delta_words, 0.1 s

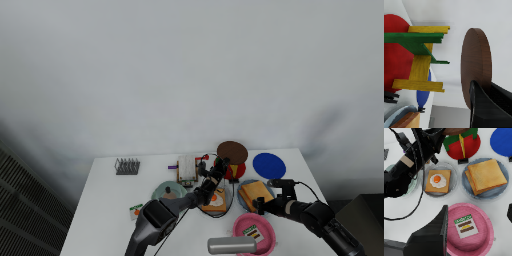R 249 710 323, -26 81 53, 96 25 10, 86. L 141 789 560, 55 10 83, 6 -99 9, 11. Camera 959, -2 71 70, 100 2 0

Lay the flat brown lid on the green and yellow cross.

R right 0 open 1 L left 3 down 10 away 14 ccw 1 close 11
